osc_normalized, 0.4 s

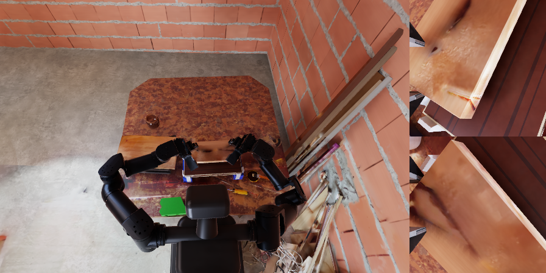R 506 -191 154, 41 15 -90, 53 76 37, 55. L 498 70 155, 42 -23 -88, -32 87 -38, 56. Camera -90 4 1328, 49 -1 -87, -4 -100 -1

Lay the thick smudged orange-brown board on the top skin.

[-0.123, 0.010, 0.000, -0.006, -0.003, 0.004, -0.01, -0.124, 0.010, -0.005, 0.000, 0.000, 0.000, -0.02]
